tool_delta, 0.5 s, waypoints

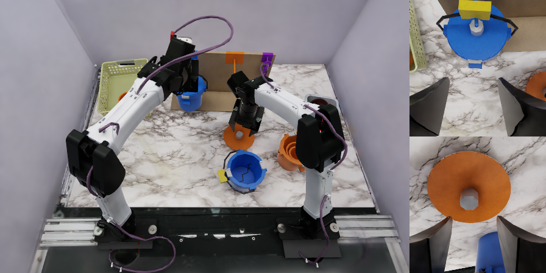R 149 775 466, 8 98 17, 94 -1 -35, 59. L -77 603 547, 4 64 76, 100 1 -6, 65. Camera 852, 0 87 49, 100 0 0

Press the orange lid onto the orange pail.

R496491529500500500499 L500500500500500500501
